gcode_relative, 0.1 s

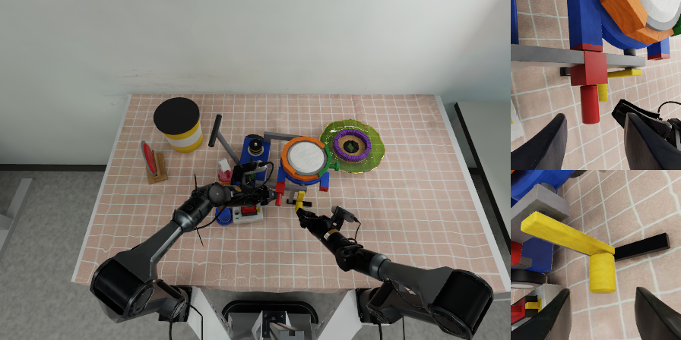R 253 -107 82, 70 40 -59, -12 -76 -64, 45. L 279 19 174, 28 -65 -71, -18 -76 63, 41. Camera -42 36 947, 47 2 -88, 1 -100 -2

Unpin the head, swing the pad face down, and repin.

T1 G91 G1 X-0.2 Y-0.5 Z1.0 A0.2 B0.0 C-0.1 S46.1
T2 G91 G1 X0.2 Y0.5 Z-2.9 A0.0 B0.6 C0.8 S39.6
